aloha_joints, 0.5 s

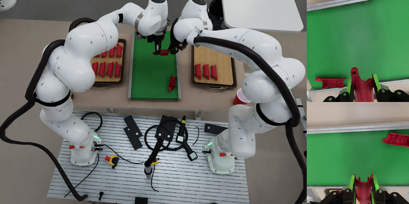R joints -96 6 127 -117 10 123 117, 478 -83 192, -2 29 -96, -100 -1 2, 36. L joints -31 15 -11 -96 0 112 -130, 478 -16 185, 0 -8 -100, 100 -1 0, 40. Camera -274 3 1085, 42 0 -91, 4 -100 1
[-0.544, 0.259, -0.191, -1.671, 0.008, 1.957, -2.265, 0.45, -1.670, 0.103, 2.212, -2.044, 0.183, 2.143, 2.036, 0.41]

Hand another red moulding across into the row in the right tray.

[-0.540, 0.247, -0.193, -1.653, 0.003, 1.931, -2.261, 0.65, -1.669, 0.131, 2.199, -2.066, 0.157, 2.147, 2.033, 0.00]
